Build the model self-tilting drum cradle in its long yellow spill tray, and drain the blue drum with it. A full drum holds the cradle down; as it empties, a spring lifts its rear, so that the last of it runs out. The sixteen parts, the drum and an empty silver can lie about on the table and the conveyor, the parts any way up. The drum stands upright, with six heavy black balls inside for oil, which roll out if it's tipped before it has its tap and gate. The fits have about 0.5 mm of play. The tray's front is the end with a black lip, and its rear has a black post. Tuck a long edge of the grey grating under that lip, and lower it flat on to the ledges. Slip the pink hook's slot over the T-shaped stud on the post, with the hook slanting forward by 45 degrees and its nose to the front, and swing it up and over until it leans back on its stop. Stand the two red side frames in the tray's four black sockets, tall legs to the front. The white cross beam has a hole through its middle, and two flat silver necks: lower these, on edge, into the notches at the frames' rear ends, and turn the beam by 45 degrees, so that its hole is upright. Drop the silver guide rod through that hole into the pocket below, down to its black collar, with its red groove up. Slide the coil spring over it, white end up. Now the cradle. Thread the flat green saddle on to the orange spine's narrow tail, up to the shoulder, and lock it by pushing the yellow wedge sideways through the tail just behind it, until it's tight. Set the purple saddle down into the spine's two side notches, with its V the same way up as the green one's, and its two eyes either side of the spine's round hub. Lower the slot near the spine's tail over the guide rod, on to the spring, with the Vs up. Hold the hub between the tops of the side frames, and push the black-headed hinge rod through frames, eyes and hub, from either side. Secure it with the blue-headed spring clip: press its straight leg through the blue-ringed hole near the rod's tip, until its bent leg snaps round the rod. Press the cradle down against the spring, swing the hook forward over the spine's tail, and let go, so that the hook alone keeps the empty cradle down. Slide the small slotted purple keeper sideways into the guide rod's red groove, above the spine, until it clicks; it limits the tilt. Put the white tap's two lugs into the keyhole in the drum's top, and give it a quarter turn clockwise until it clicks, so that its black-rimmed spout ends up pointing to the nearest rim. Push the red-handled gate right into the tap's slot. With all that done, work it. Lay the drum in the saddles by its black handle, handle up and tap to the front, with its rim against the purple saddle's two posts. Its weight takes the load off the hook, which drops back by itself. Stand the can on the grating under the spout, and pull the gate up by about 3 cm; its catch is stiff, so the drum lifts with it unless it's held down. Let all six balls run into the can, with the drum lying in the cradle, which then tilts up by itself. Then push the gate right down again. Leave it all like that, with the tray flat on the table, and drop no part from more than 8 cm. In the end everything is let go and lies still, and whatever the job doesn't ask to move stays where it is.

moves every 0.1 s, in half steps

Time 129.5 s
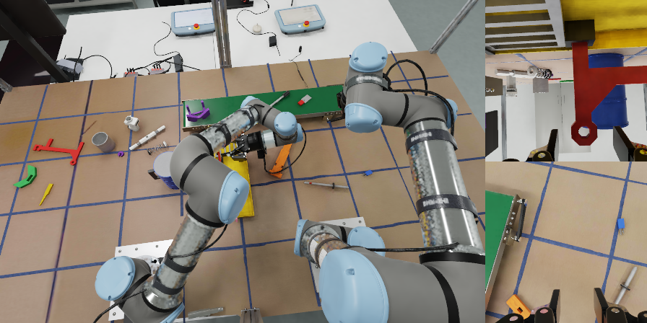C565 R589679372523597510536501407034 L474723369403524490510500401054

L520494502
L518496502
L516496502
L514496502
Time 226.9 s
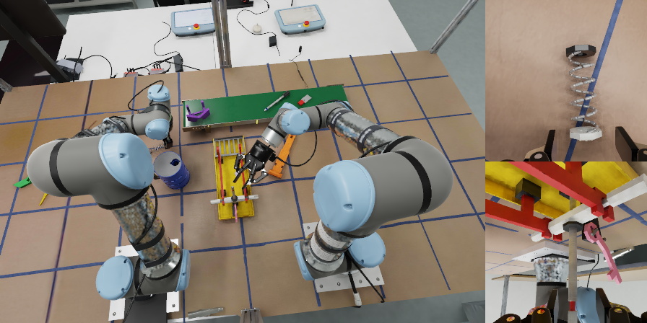C565 R492712326443542430578500437038 L405747391476597489454499589058

L496506498
L496506498
L496508498
L496508500
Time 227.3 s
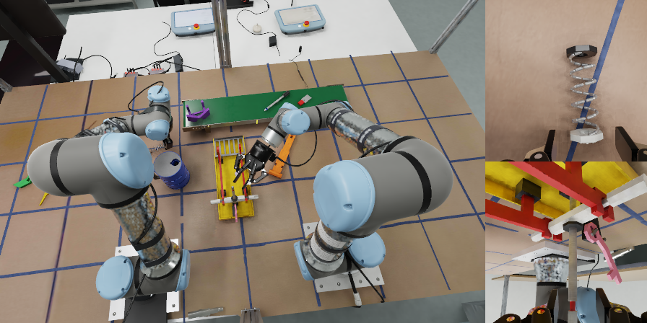C565 R492712326443542430578500437038 L405748390476597489454499589058

L496508500
L496508500
L496508500
L496506500
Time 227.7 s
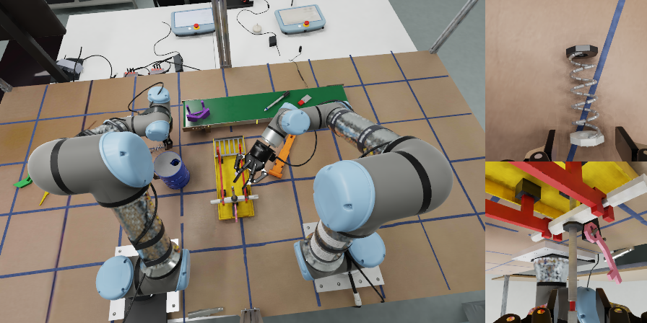C565 R492712326443542430578500437038 L405749390476597489454499589058

L498504500
hold
hold
hold
hold
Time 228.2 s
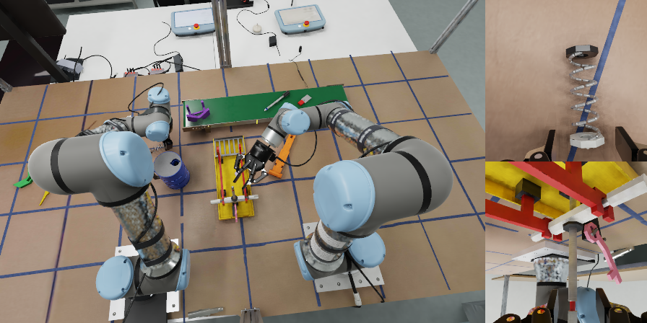C565 R492712326443542430578500437038 L405750390476597489454499589058

L500500500500500498460
L500500500500500498460
L500500500500500498460
hold
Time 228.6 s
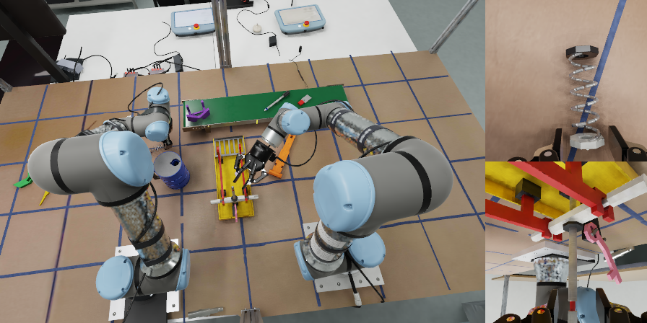C565 R492712326443542430578500437038 L404750390477597489454499589038

L500498500500500500460
L500498500500500500470
L500498500500500500470
L500498500500500500470
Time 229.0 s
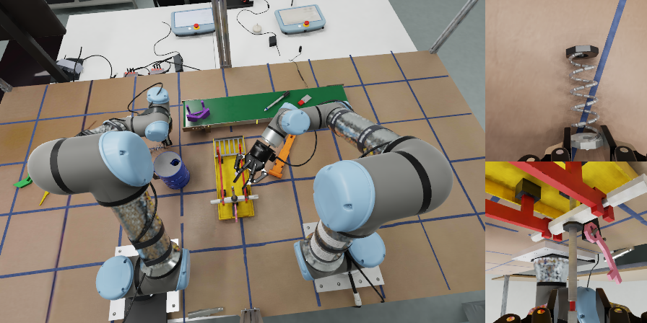C565 R492712326443542430578500437038 L404750390477597489454499589030

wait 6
L500488502
L500476502
L500464502
L500456502
L500452500
